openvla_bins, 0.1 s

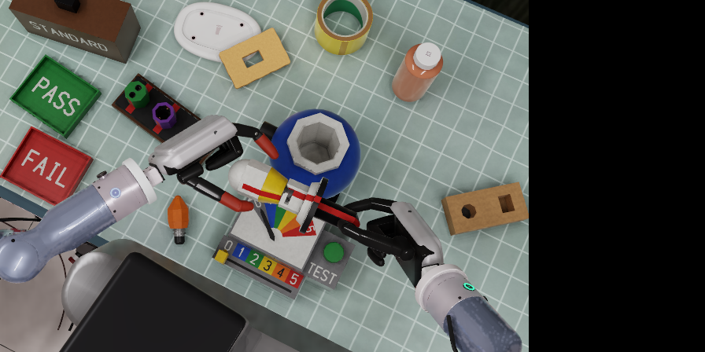R 102 53 824, -90 -43 9, 30 -46 84, 25, tips -13 73 144, -28 112 142, -27 76 81, -46 83 80, -63 89 75. L -9 1 830, 90 43 -6, 43 -88 17, 63, tips 14 52 146, 28 130 144, 26 80 79, 43 81 74, 61 89 69. Camera 1109, 0 -22 -98

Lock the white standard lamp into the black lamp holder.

128 128 128 128 128 128 0 128 128 128 128 128 128 128 128 128 128 128 128 128 128 128 127 127 128 129 128 128 175 128 128 128 128 128 128 128 128 128 128 128 128 128 128 128
